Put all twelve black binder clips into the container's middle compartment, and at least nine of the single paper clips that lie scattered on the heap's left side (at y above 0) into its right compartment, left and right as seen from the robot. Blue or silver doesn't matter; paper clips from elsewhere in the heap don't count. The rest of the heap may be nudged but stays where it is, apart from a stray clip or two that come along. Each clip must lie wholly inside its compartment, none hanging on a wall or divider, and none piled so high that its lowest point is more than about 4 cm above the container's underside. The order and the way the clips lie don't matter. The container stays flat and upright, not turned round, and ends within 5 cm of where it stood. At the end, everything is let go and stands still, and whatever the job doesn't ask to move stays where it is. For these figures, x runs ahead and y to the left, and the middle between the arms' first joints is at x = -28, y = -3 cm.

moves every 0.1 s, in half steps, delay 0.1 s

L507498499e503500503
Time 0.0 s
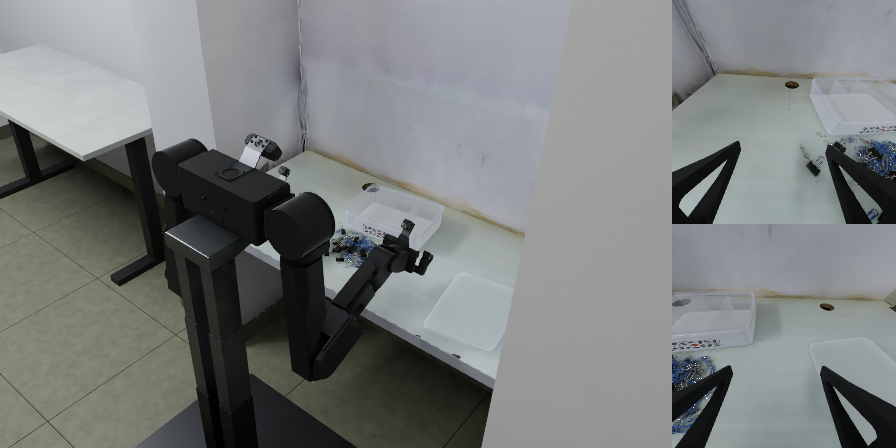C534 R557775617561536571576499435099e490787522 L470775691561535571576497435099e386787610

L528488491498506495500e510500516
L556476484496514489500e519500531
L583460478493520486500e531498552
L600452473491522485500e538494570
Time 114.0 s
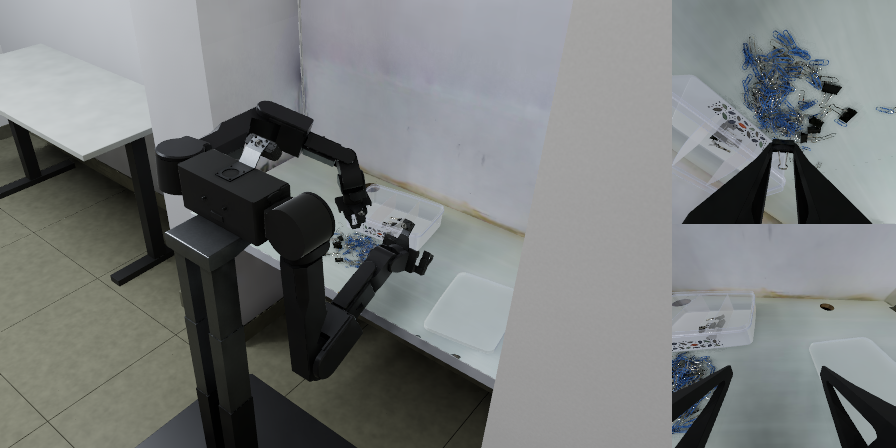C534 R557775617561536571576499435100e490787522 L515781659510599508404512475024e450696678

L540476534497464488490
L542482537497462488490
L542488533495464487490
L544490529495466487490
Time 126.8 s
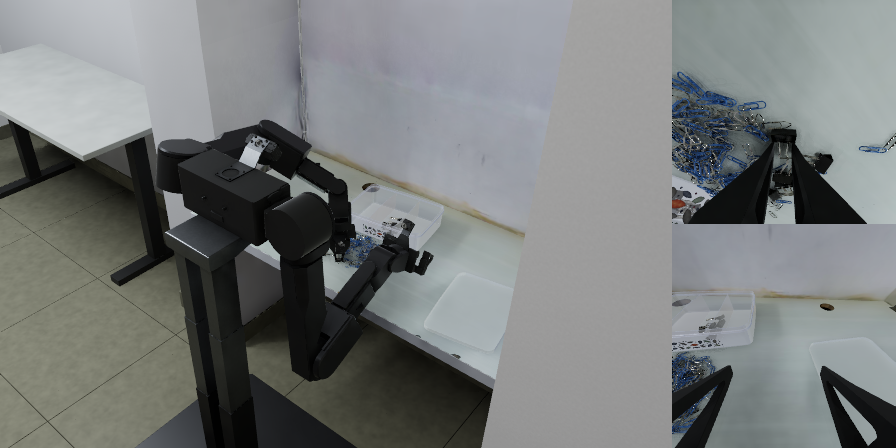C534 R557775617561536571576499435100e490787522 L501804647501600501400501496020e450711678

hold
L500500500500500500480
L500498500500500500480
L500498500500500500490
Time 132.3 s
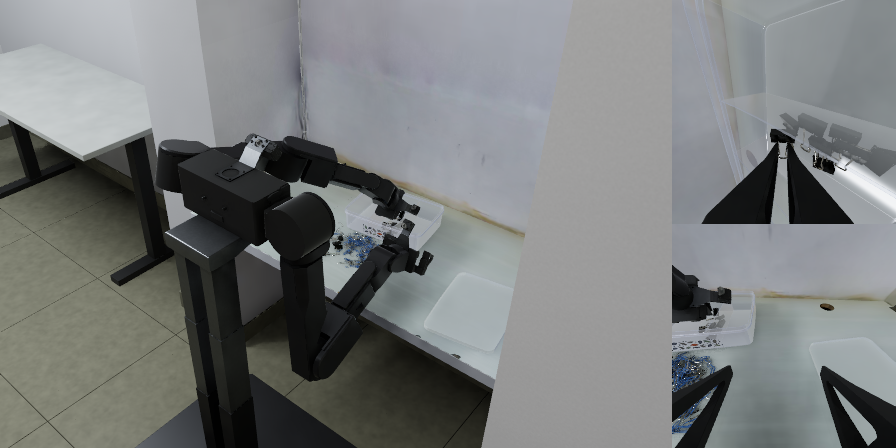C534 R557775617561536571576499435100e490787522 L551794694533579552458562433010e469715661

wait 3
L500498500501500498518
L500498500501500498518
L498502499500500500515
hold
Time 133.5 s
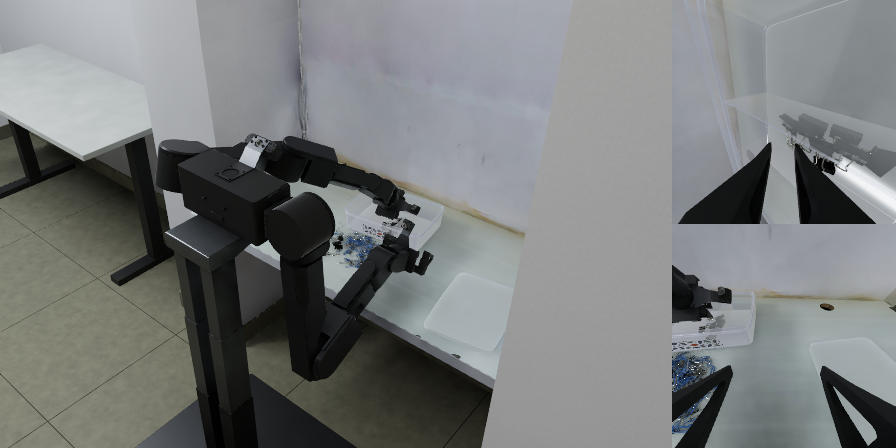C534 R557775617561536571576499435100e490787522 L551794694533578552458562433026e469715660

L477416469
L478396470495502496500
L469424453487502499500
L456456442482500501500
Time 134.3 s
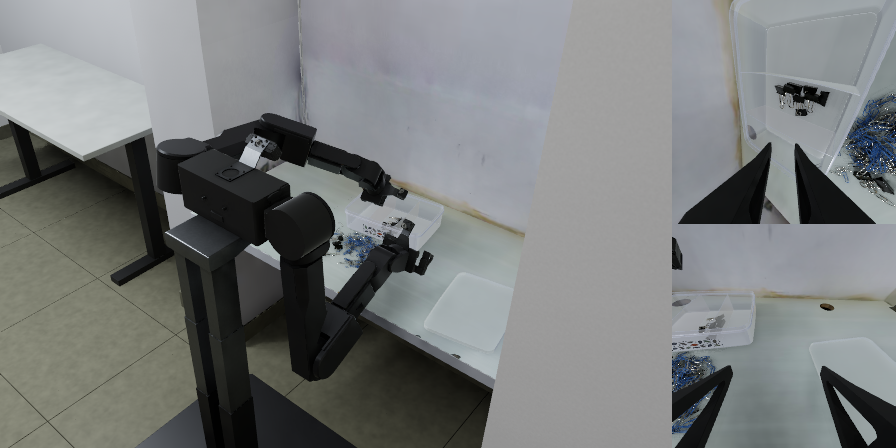C534 R557775617561536571576499435100e490787522 L535775682527584546460554426026e451704677

L433508454475494506500
L434508452476494504500
L435504455478492505500e459496523
L436510453477492507500e463492518
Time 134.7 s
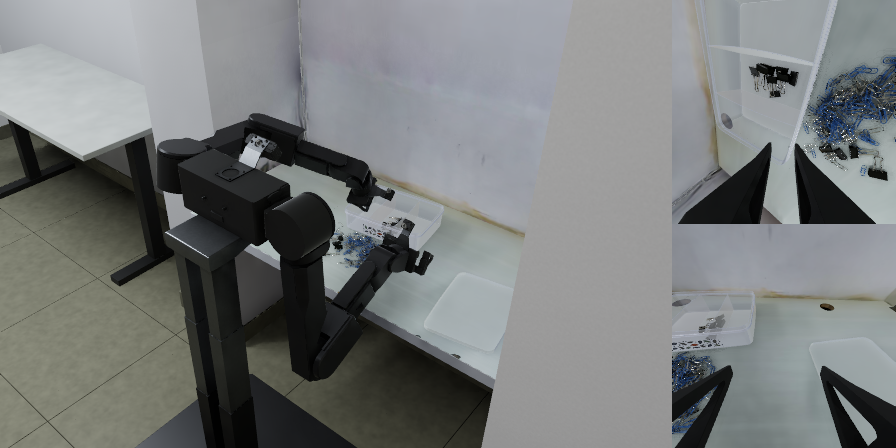C534 R557775617561536571576499435100e490787522 L523776674521592534464540415026e442706682

L434512457483494508500
L437508460481492507500
L437516460479492508500
L438528454479490508500e473504510
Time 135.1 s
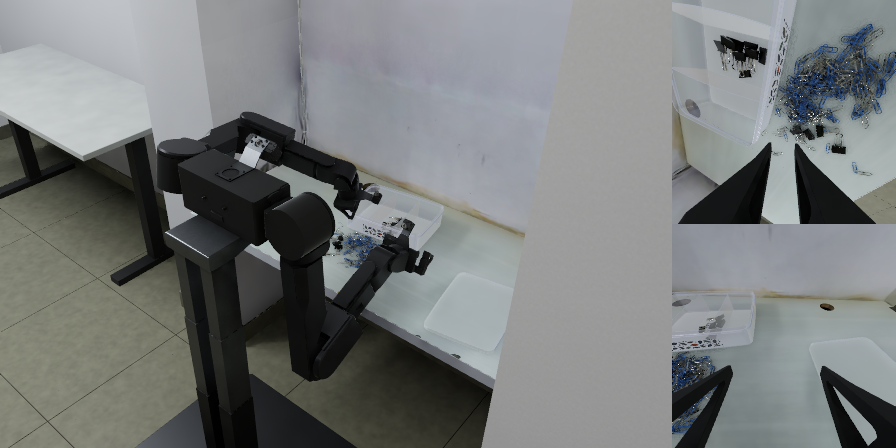C534 R557775617561536571576499435100e490787522 L512778667514596525468529410026e437706685

L439530455479490508500e479498508
L437530460483494512500
L440526464482490511500
L443528461481490509500
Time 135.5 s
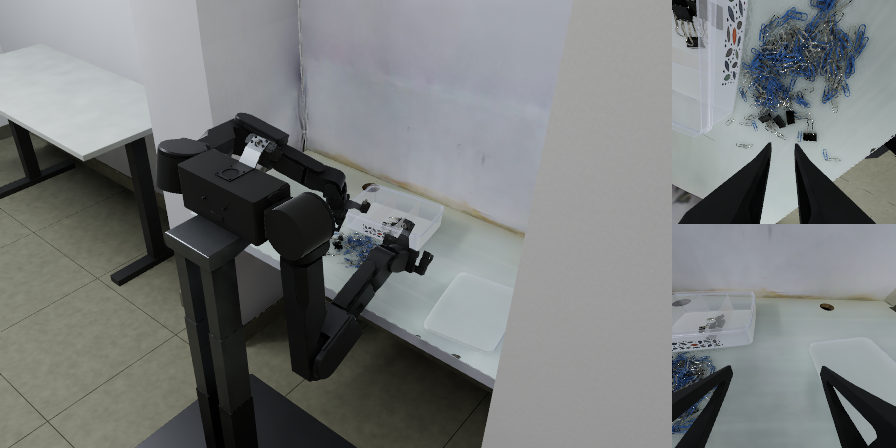C534 R557775617561536571576499435100e490787522 L499785658506599512475513404026e432708687

L461522471487496505500e489500504
L473518481491498505500e499492502
L479518493497498505500
L481522485492496503500
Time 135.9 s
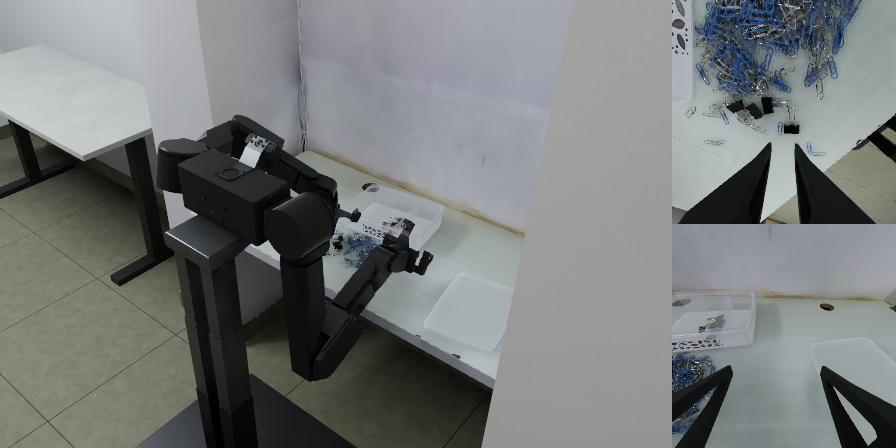C534 R557775617561536571576499435100e490787522 L492790654501600504478504403026e430711687

L483520485492496503500
L484520491494496504500
L491518496e504498500
L493518501e507496499
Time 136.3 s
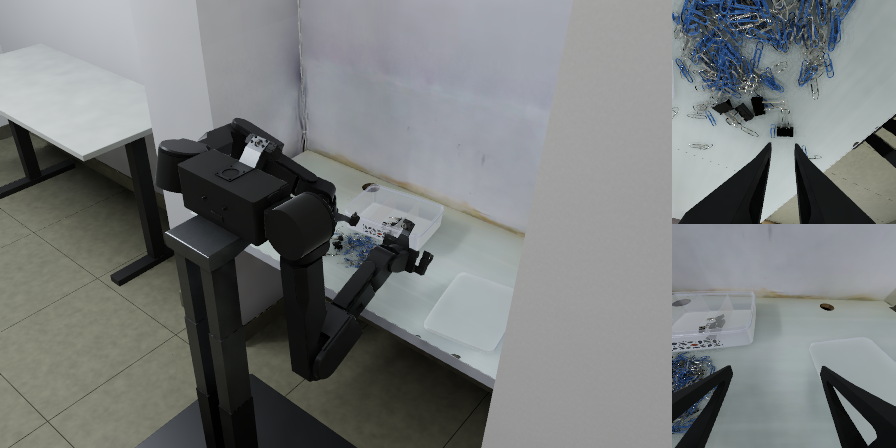C534 R557775617561536571576499435100e490787522 L491794651501600501479501402026e429713687

L494516504
L505512504
L505514503
L505512503
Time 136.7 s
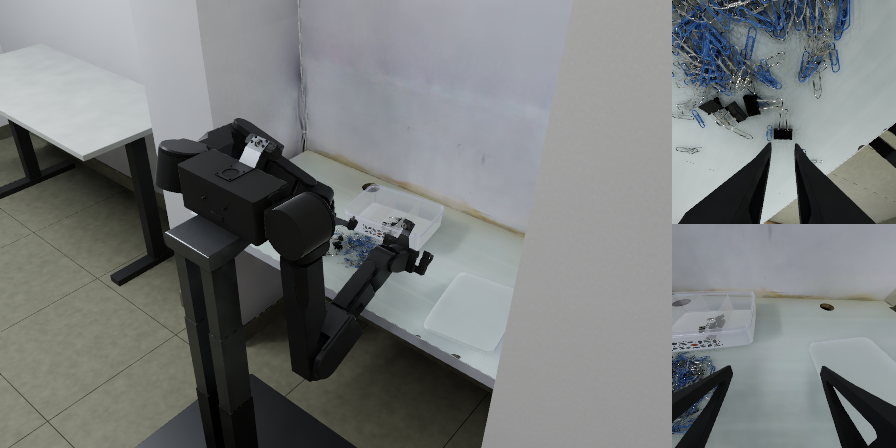C534 R557775617561536571576499435100e490787522 L489797651500600500480500402026e430713687

L502510501
L500508500
hold
hold
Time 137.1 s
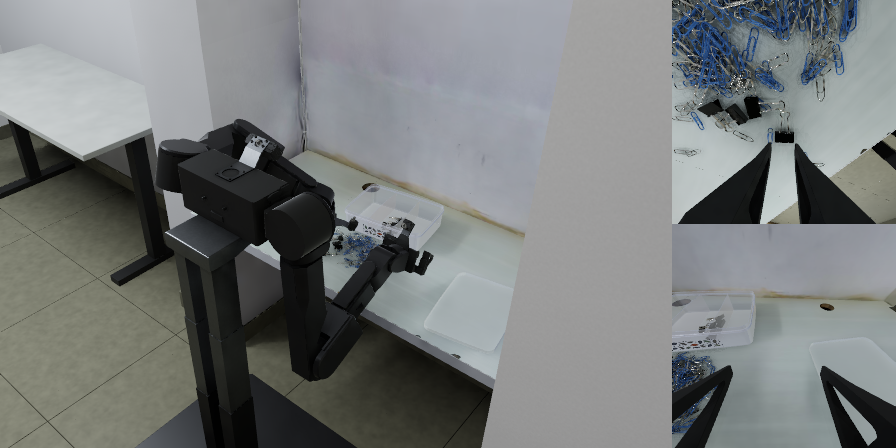C534 R557775617561536571576499435100e490787522 L490798652500600500481500402026e430714686

hold
hold
hold
hold
L498504499500500500511
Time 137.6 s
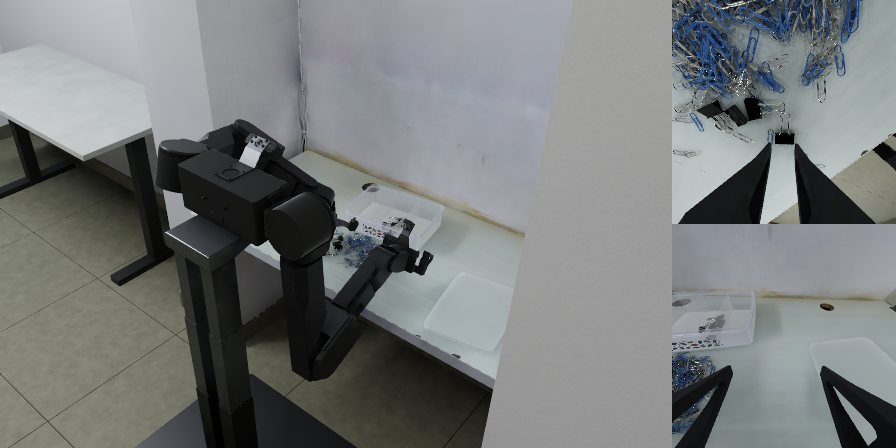C534 R557775617561536571576499435100e490787522 L490798652500600500481500402026e430714686

L496510498501500498511
L495510497500500500506
L494510499
L497512501
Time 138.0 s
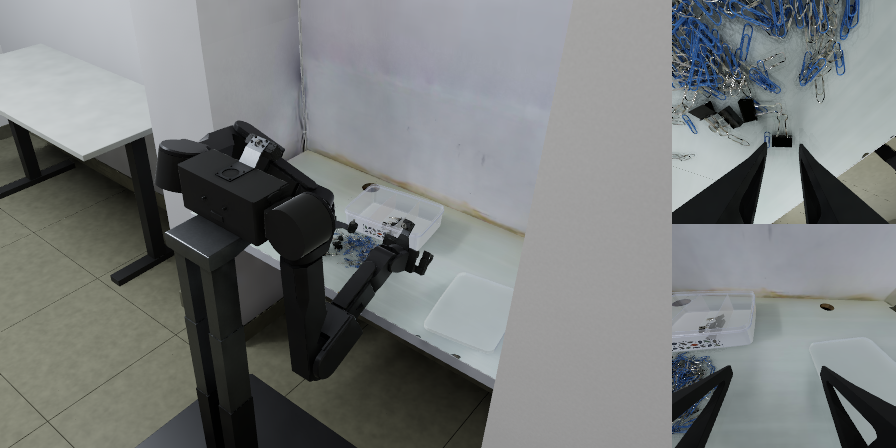C534 R557775617561536571576499435100e490787522 L489800651500600500481500402036e430715686

L498510504
L497510501
L501510503
L501510503
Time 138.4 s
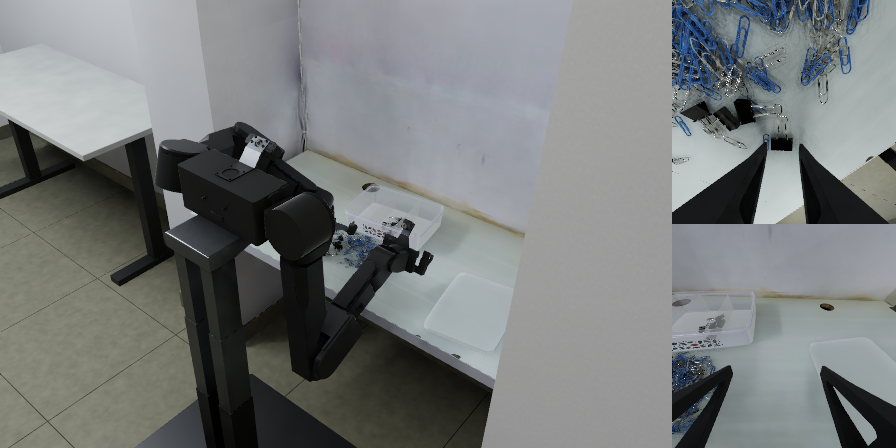C534 R557775617561536571576499435100e490787522 L489802651500600500481500402036e430716686

L499506502
hold
hold
hold
L501498503503500499463
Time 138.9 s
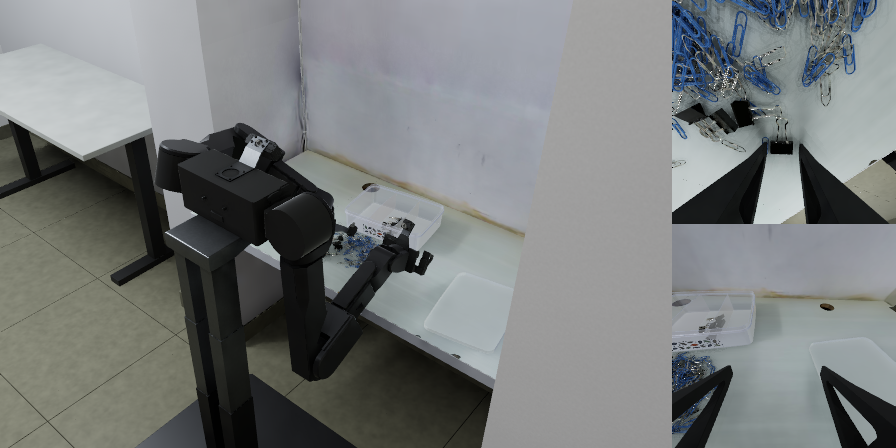C534 R557775617561536571576499435100e490787522 L489803651500600500481500402036e431717686

L501498503500500500463
L500498500500502500477
L501498503500500500477
L499498502500500500477
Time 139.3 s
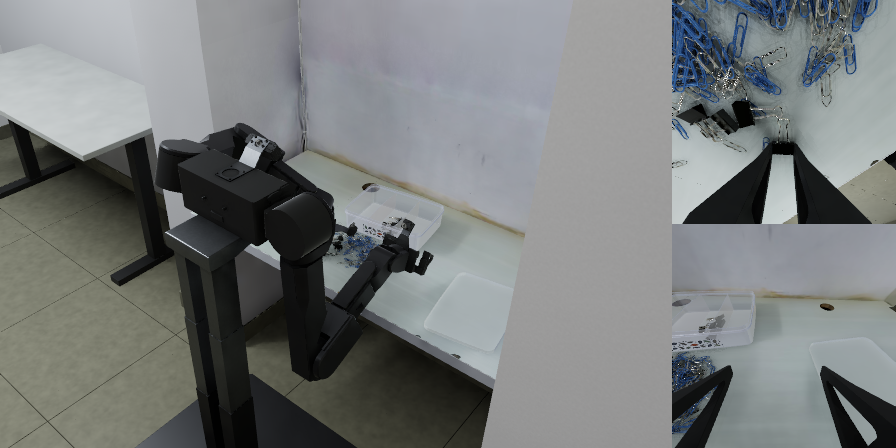C534 R557775617561536571576499435100e490787522 L489803651500600500480500402023e431716686

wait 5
L512472512503504497490
L523448522506508496490
L553426538512512492490
L572420544516516490490
L587420545517516488490
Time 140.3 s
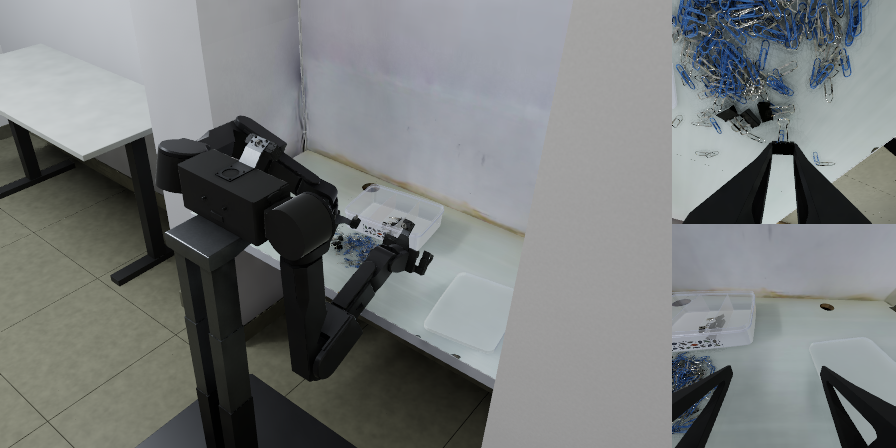C534 R557775617561536571576499435100e490787522 L494795656501600505473505404023e433710686

L589420552518516489490
L580436550516512490490
L571450546515508491490
L562460537514508493490
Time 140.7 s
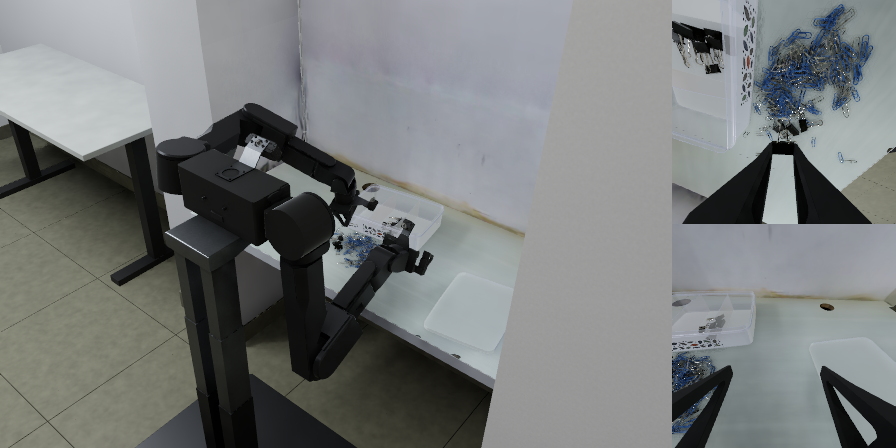C534 R557775617561536571576499435100e490787522 L509782664508599514462517409023e440700684

L567470535512510492490
L573476538512510492490
L574482541513506495490
L575488543513506495490
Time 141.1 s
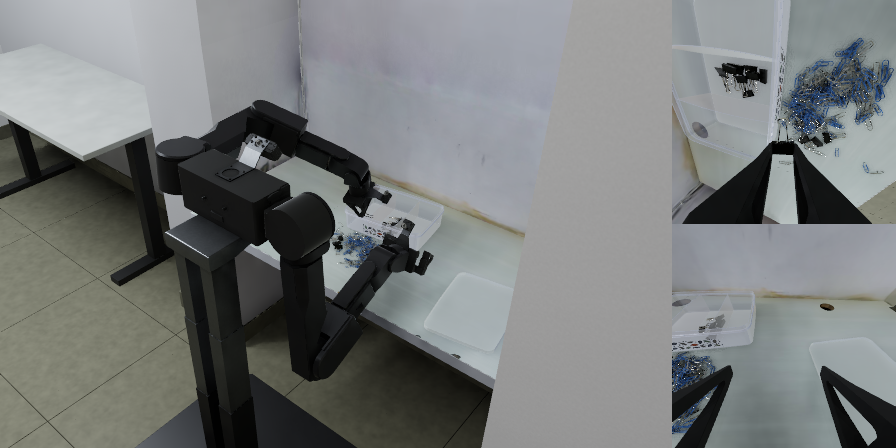C534 R557775617561536571576499435100e490787522 L522777669514597520454524415023e448696680

L574496545516506494490
L561500544513504495490
L544524538507502499490
L535546538506498501490
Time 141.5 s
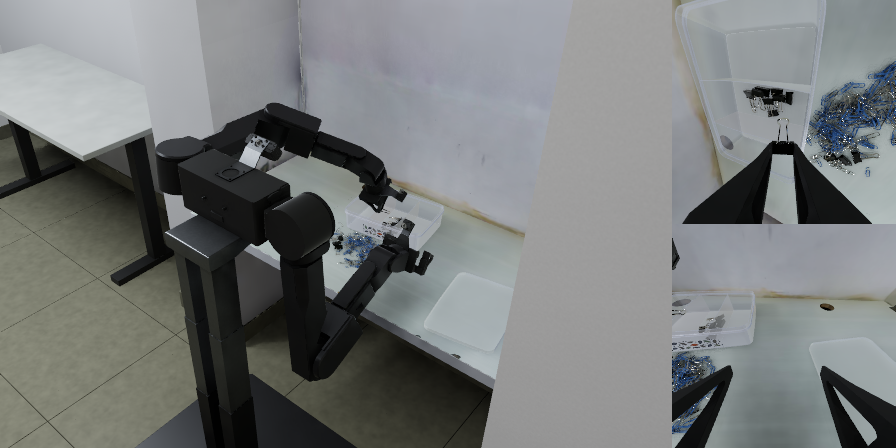C534 R557775617561536571576499435100e490787522 L535777675519595526449532420023e457696674

L525556536504496500490
L514558522
L510542522
L511528520
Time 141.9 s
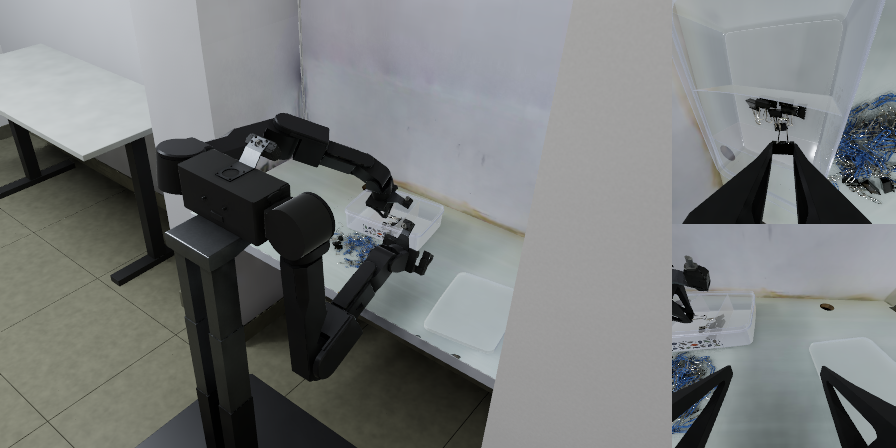C534 R557775617561536571576499435100e490787522 L540787680519594528449534421023e463702668

L509524515
L506524507
L504522506
L504518506
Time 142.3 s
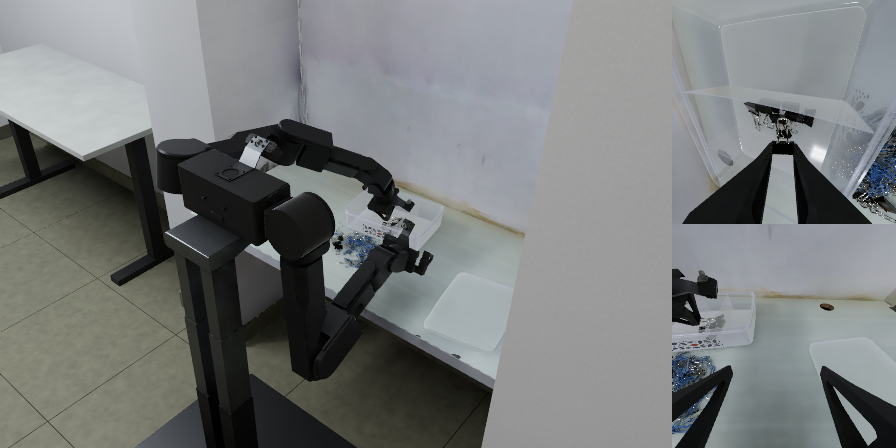C534 R557775617561536571576499435100e490787522 L541791683519594529450535421023e466705665

L506514507
L504516506
L505516504
L502512501
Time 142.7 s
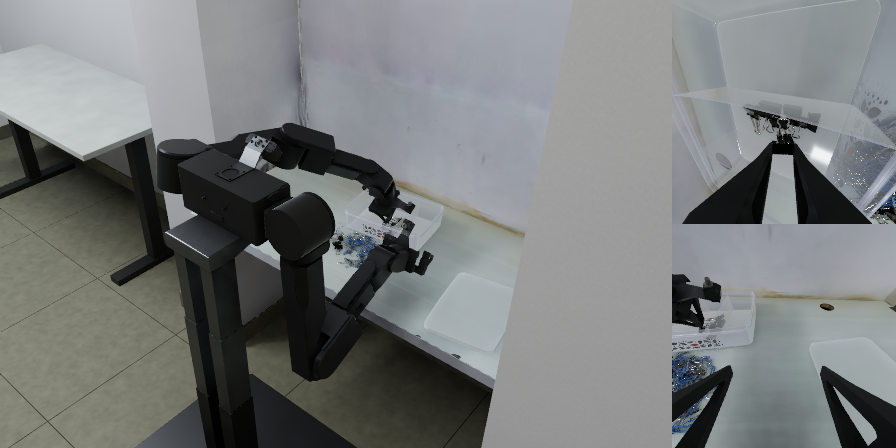C534 R557775617561536571576499435100e490787522 L542793684520594529450535421023e468707664

L502506501
hold
hold
L502504496
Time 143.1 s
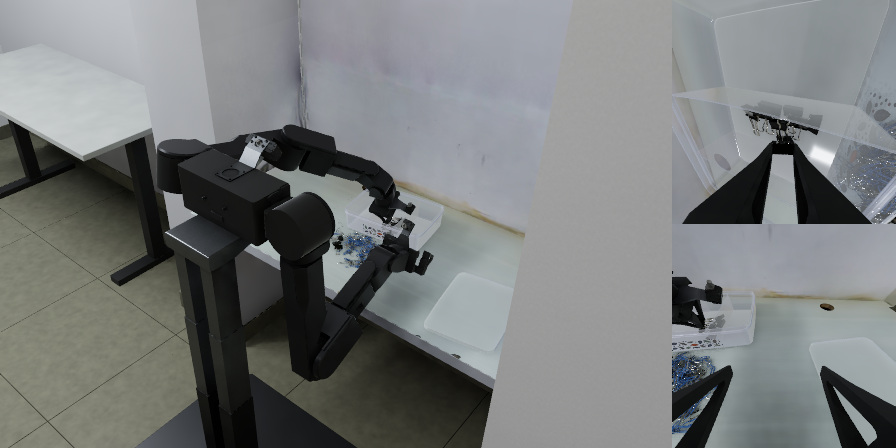C534 R557775617561536571576499435100e490787522 L542794684519594529450535420023e468708663

L502504496
L500504496
hold
hold
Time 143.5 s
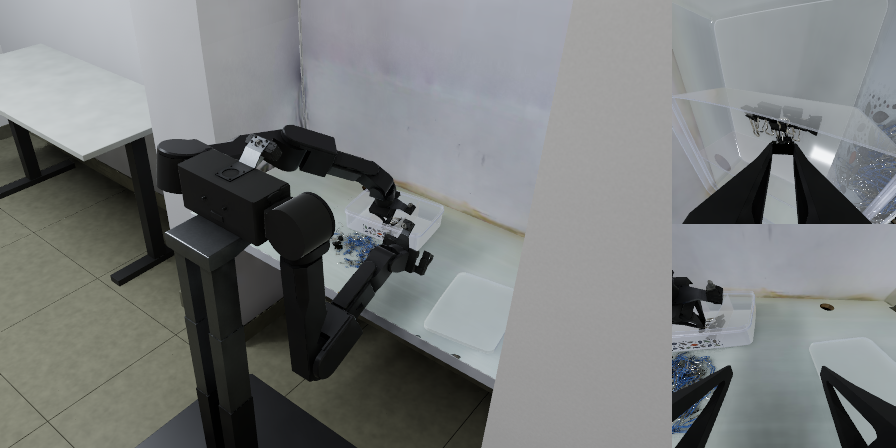C534 R557775617561536571576499435100e490787522 L543794684519594529450535421023e468708662

hold
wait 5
L500500500500500500514
L500500500500500500508
L500500500500500500506
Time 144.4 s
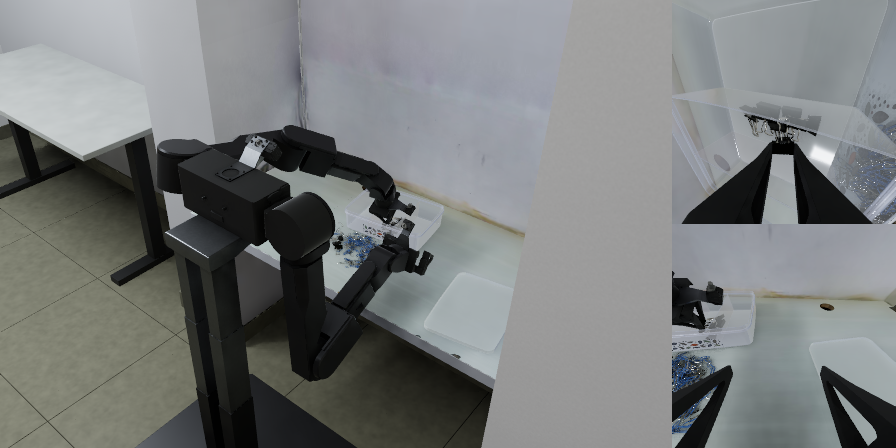C534 R557775617561536571576499435100e490787522 L542795684519594529450535421027e468708662

hold
hold
hold
L495468491
L490436484
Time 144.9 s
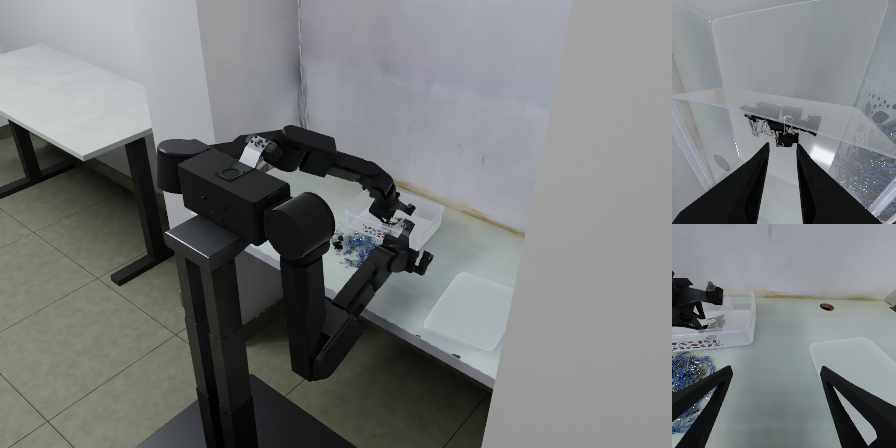C534 R557775617561536571576499435100e490787522 L542795684518594530450535421031e468707663

L485412475496506498500
L485394480499506497500
L473428468497516503500
L465462455494528508500
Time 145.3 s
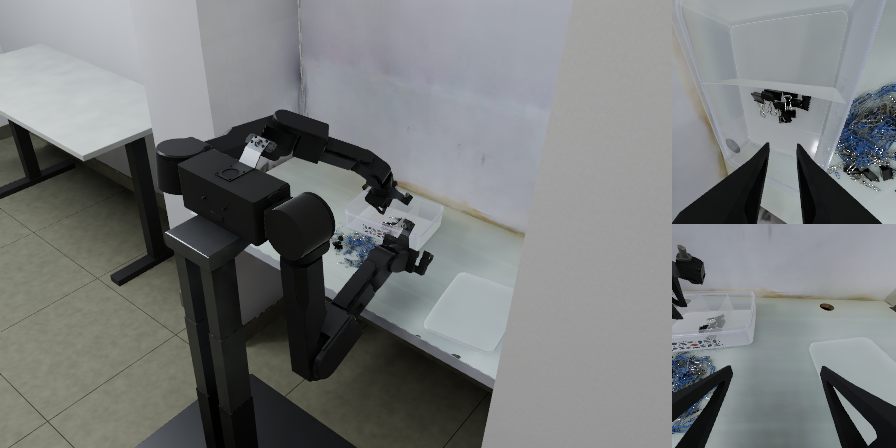C534 R557775617561536571576499435100e490787522 L538780680517594530447535423031e462698670

L455486459494532513500
L450496464493534515500
L447498471496534514500
L450492479497532512500
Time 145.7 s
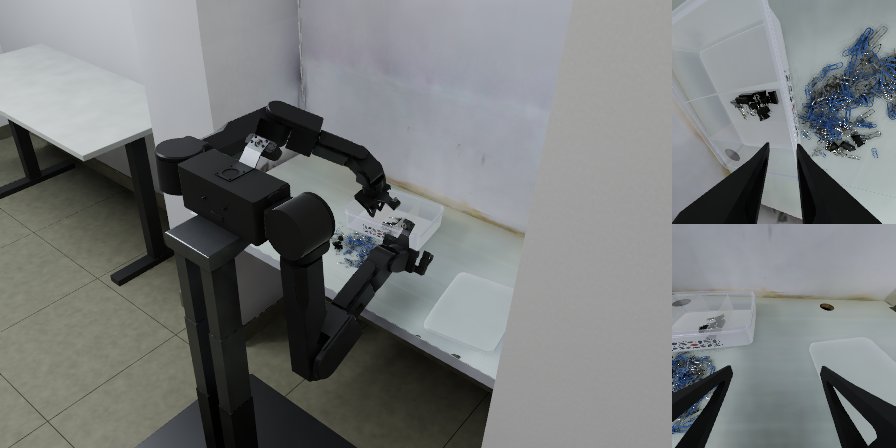C534 R557775617561536571576499435100e490787522 L530779671514597522427525436031e458693673

L447494476494534513500
L450496475495534511500
L451496473495534511500e474494519
L449498472495534511500e474498519
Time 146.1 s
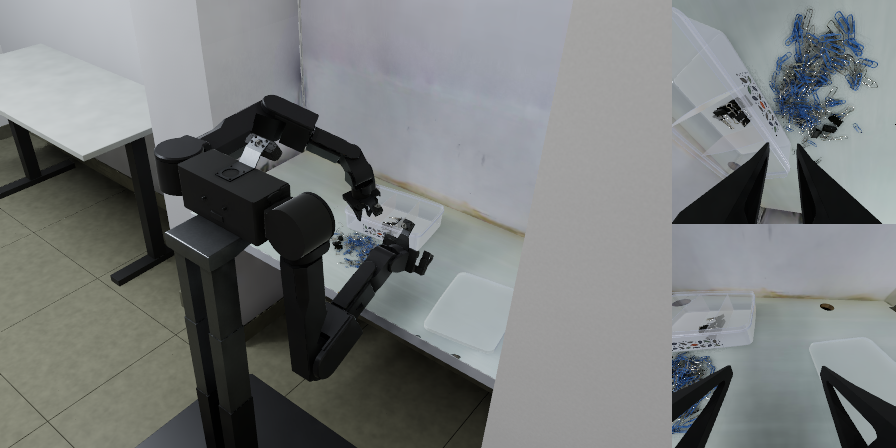C534 R557775617561536571576499435100e490787522 L519780666509598516411515457031e454690676

L455506468490532507500
L455514468491534509500
L458522467490534508500
L460530468490534508500
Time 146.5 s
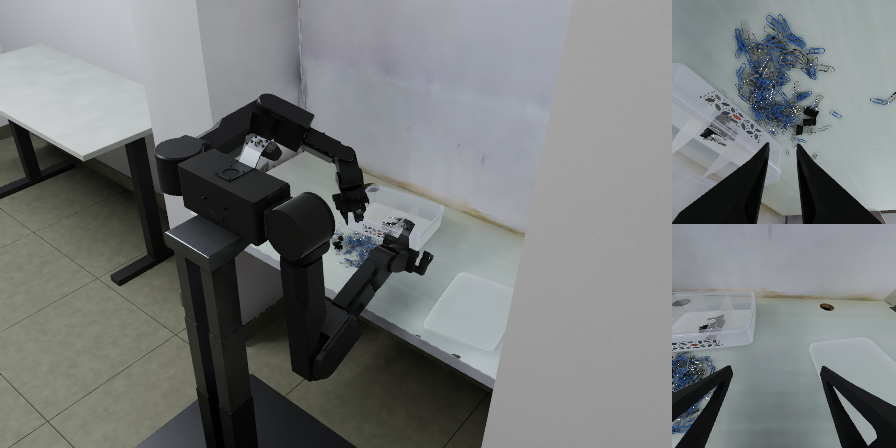C534 R557775617561536571576499435100e490787522 L511782660506599510402508481031e451691678

L456534467489532510500
L461530469490532507500
L477514478492518503500
L483516485493508501500
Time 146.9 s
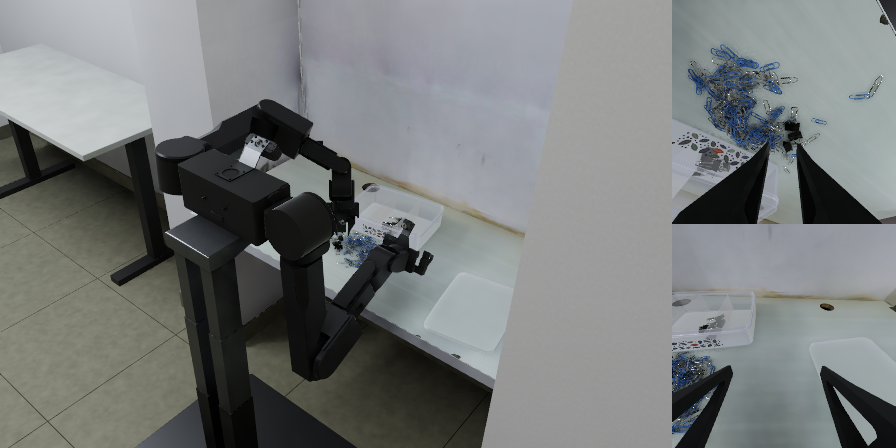C534 R557775617561536571576499435100e490787522 L504789655502600504400502504031e451695678

L489522491495508502500
L483526488494508504500
L492524494
L498516499
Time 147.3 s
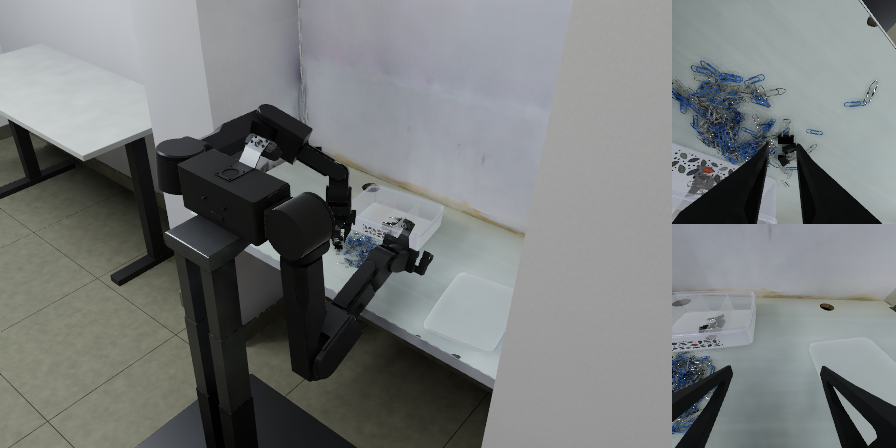C534 R557775617561536571576499435100e490787522 L501793653501600501401500511031e450699678

L499514502
L501514503
L503514503
L505514504
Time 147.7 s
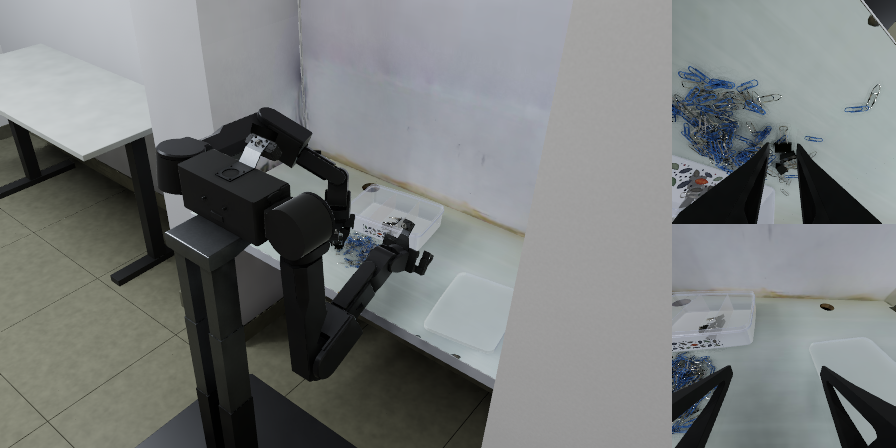C534 R557775617561536571576499435100e490787522 L500796652500600500401500512031e450701678

L505512504
L505508503
L504502502
L505500503
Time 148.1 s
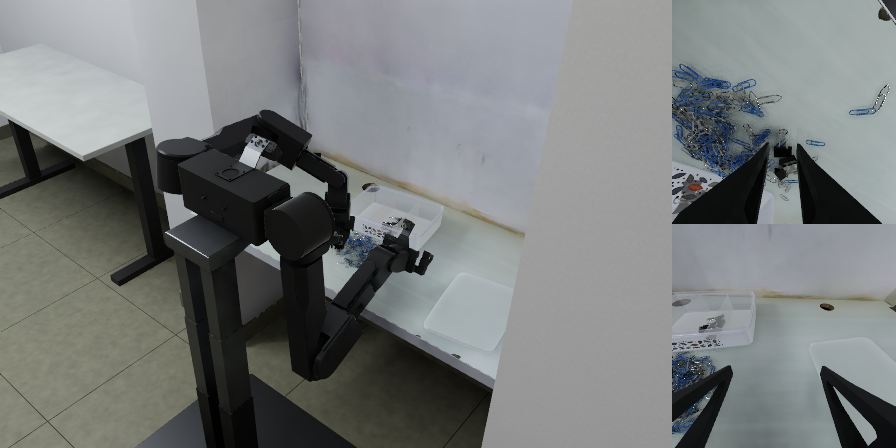C534 R557775617561536571576499435100e490787522 L500798652500600500401500511031e450703678

L504500502
L505500503
L504500502
L504500502
L504500502
L504500502
L504500502
L503500503
L504500502
L504500502
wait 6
L500506500500500500491
L499512502500498500491
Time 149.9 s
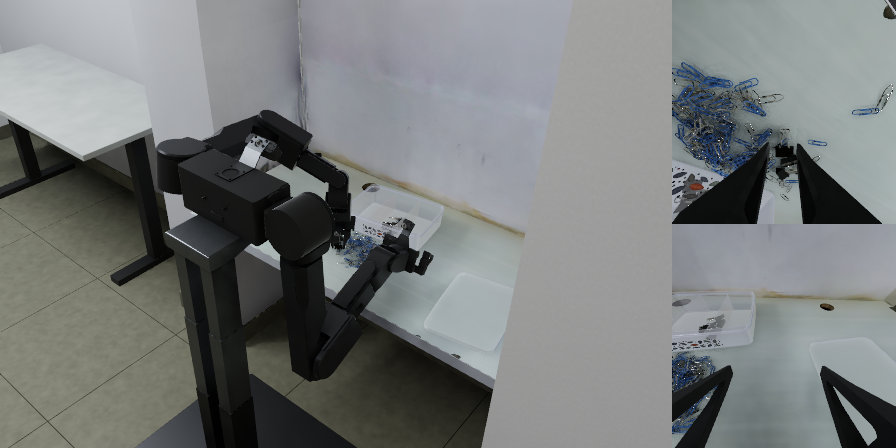C534 R557775617561536571576499435100e490787522 L501799653501600500401501511029e451703678

L497512501
L497512501
L499512502
L499510502
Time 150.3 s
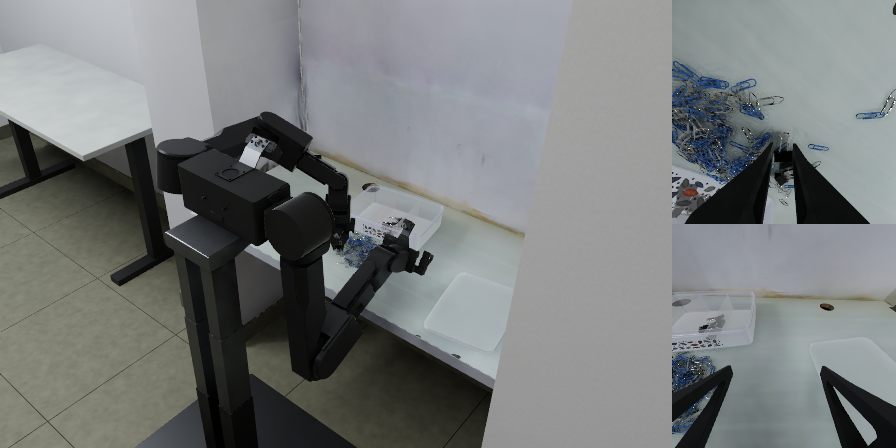C534 R557775617561536571576499435100e490787522 L501801653501600500400501510022e451705678

L497512501
L499514502
L499512502
L498506499
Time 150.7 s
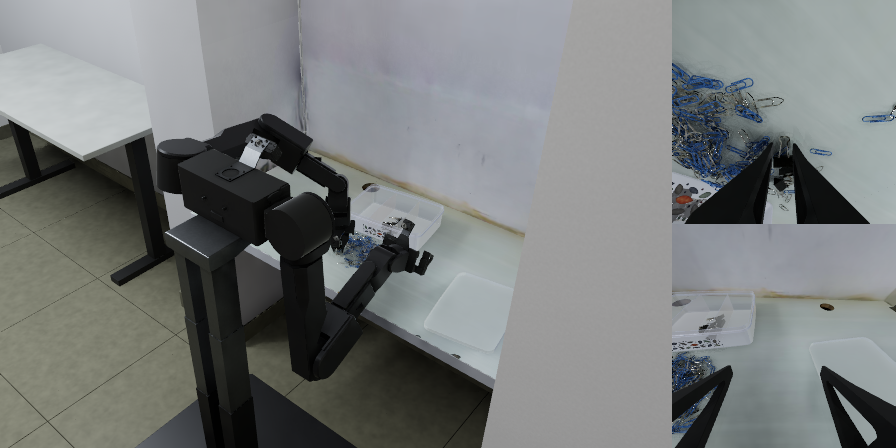C534 R557775617561536571576499435100e490787522 L501803653501600500400501510022e451706678

hold
hold
hold
L500500500501498498477
L500500500501498498477
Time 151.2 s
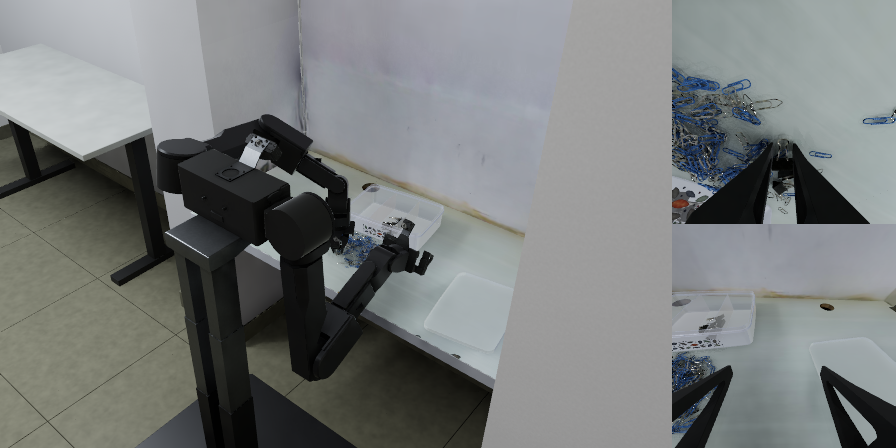C534 R557775617561536571576499435100e490787522 L501803653501600501400501510016e451706678

L497500497497500501491
L495502496497500501490
L498500499500500500490
L496500498
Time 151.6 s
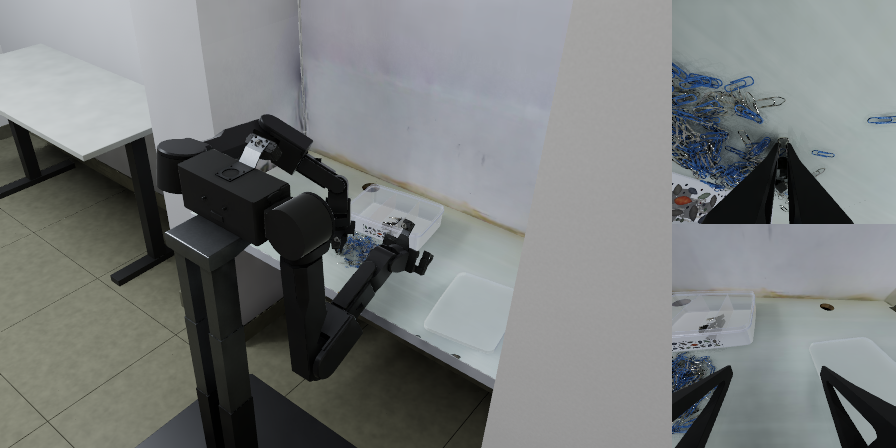C534 R557775617561536571576499435100e490787522 L501803653501600501400501509010e451706678

L496500498
L496500498
L497500497
L497500497
L497500497
L497500497
L497500497
L497500497
L497500497
L497500497
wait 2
L502476501500496500490
L505452504501494498490
L520440518507488490490
L537428535512478483490
L541432541513472482490
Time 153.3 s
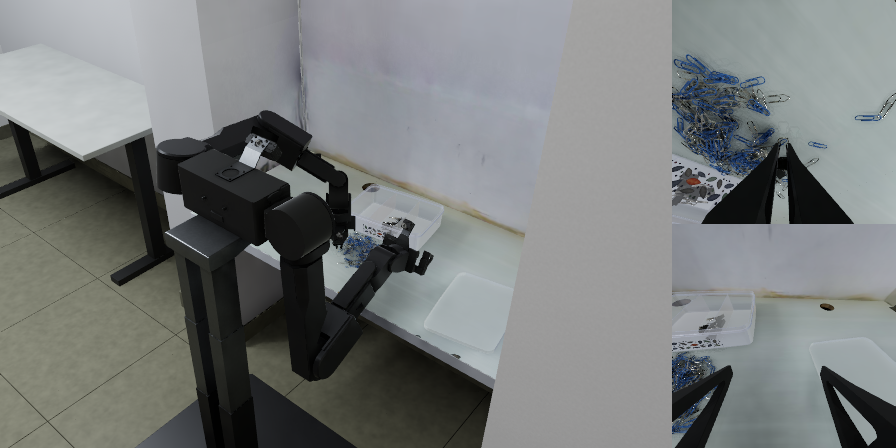C534 R557775617561536571576499435100e490787522 L501798652501600502400501504010e450704678

L539438535511470481490
L539438535509470480490
L538436537509470480490
L543440540510470478490
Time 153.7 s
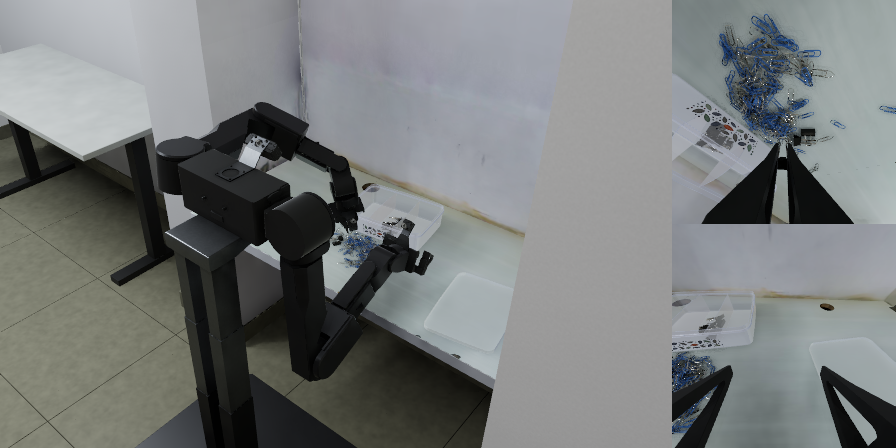C534 R557775617561536571576499435100e490787522 L511786660513598513404516479010e447698680

L546448539508472477490
L550464539506472478490
L555476547506470477490
L562486553506466477490
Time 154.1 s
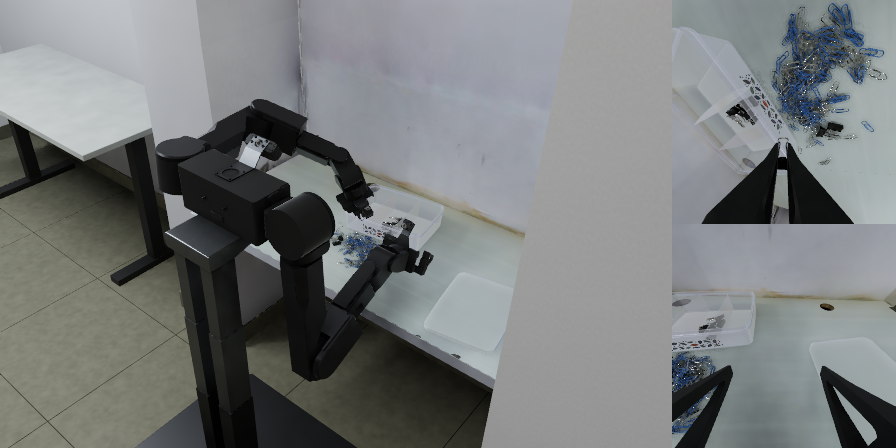C534 R557775617561536571576499435100e490787522 L520778667525594522414532461010e446696681

L563492549505468476490
L566496543505472476490
L565492545505472476490
L565490550504470473490
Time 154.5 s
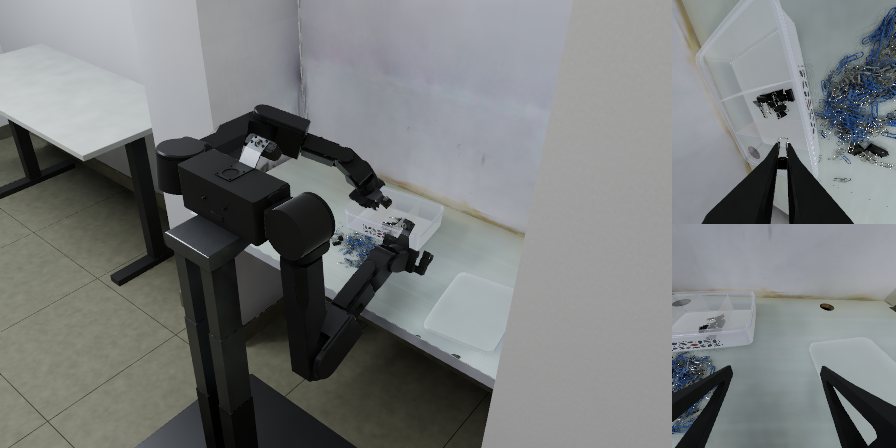C534 R557775617561536571576499435100e490787522 L531776675533589530429545446010e448699680

L564492547502472472490
L560498547500474476490
L561502550502474477490
L550524549503482484490
